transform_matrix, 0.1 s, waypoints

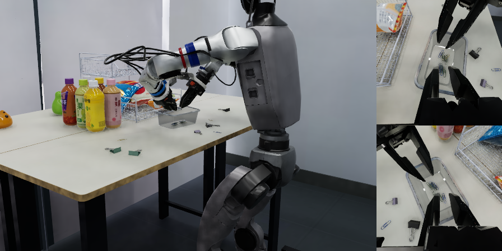R 312 -38 66, 37 52 -77, 80 -60 -2, 19. L 310 22 63, 4 -72 -69, -100 -7 1, 19. Camera -522 1077 351, 57 -78 -25, -81 -59 0
right matrix: 0.472 0.798 0.374 0.312 0.609 -0.602 0.516 -0.038 0.637 -0.016 -0.771 0.066; gripper: 0.019
left matrix: 0.057 -0.998 0.041 0.310 -0.689 -0.069 -0.721 0.022 0.722 0.013 -0.692 0.063; gripper: 0.019

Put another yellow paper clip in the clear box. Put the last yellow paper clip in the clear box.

right matrix: 0.460 0.807 0.370 0.312 0.619 -0.590 0.518 -0.037 0.636 -0.009 -0.772 0.058; gripper: 0.020
left matrix: 0.056 -0.997 0.047 0.310 -0.673 -0.072 -0.737 0.018 0.738 0.009 -0.675 0.056
